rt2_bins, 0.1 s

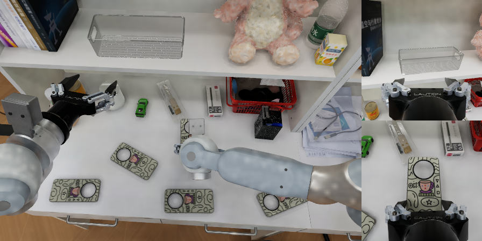R 539 -26 55, 44 6 -90, 9 -100 -2, 80. L 530 206 435, 92 -14 -38, -14 -99 3, 93. Camera 170 -18 922, 48 4 -88, 8 -100 0

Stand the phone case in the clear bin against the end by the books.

0 126 132 137 133 124 132 83 126 127 124 122 130 127 127
